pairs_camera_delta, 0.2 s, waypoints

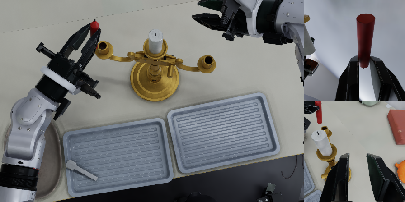R 80 -147 606, -80 -22 56, 40 -89 22, 22. L -101 -117 631, 56 -83 8, -83 -55 9, 13. Camera 822, 0 -23 -97

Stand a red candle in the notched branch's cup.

R: position x=+0 y=+0 z=+0 rotation rx=-0.1 ry=+0.1 rz=+0.0 grip=+1 | L: position x=+9 y=-2 z=-5 rotation rx=+3.5 ry=+0.2 rz=+2.1 grip=-13
